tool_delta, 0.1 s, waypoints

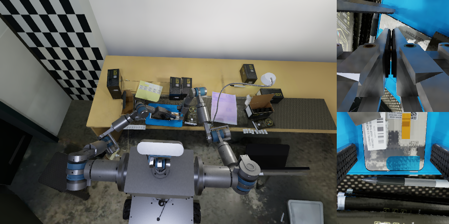R 115 1298 661, -17 99 1, 8 0 100, 82. L 69 1265 639, 69 71 14, -69 70 -16, 1. Camera 1307, 2 88 48, 100 -2 0

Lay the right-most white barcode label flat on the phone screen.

R501499500501500500502 L500498502500500500499
